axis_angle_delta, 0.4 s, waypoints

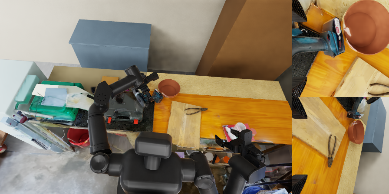R 263 -438 233, 74 32 -59, 39 -92 -1, 105. L 562 21 129, 6 -38 -92, -90 -41 11, 105. Camera -128 35 1239, 52 2 -85, 7 -100 2

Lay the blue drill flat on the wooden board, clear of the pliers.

left position: -0.2 -0.9 -5.4; rotation: 0.88 -0.39 -0.28 1.7
